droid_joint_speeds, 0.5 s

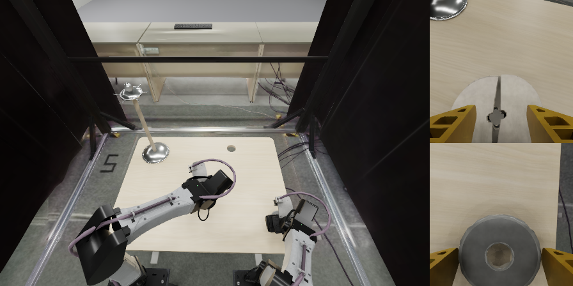R joints -35 62 24 -27 -15 -38, 212 -313 47, 49 -2 -87, 9 -99 7, 70. L joints -50 95 67 -39 -43 -60, 323 15 150, 71 22 -67, 32 -95 3, 43. Camera -43 -57 830, 64 2 -76, 2 -100 -1

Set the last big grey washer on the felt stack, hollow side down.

[0.45, -0.04, 0.17, -0.24, 0.05, 0.13, 0.70, 0.27, -0.18, -0.04, -0.33, 0.30, -0.54, 0.55]
